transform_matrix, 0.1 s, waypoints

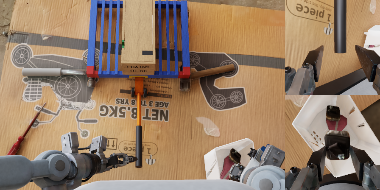R 127 -271 191, 11 -7 -99, -50 -86 0, 37. L 174 53 126, 10 -62 -78, 18 -76 63, 49. Camera 107 12 1219, 25 0 -97, -1 -100 0
right matrix: 0.858 -0.502 0.111 0.127 -0.498 -0.865 -0.065 -0.271 0.129 0.001 -0.992 0.191; gripper: 0.037
left matrix: 0.979 0.177 0.104 0.174 0.203 -0.756 -0.623 0.053 -0.031 0.631 -0.775 0.126; gripper: 0.049

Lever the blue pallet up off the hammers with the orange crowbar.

right matrix: 0.858 -0.502 0.113 0.116 -0.497 -0.865 -0.067 -0.285 0.131 0.001 -0.991 0.192; gripper: 0.000
left matrix: 0.979 0.171 0.108 0.174 0.201 -0.756 -0.624 0.053 -0.025 0.632 -0.774 0.125; gripper: 0.048
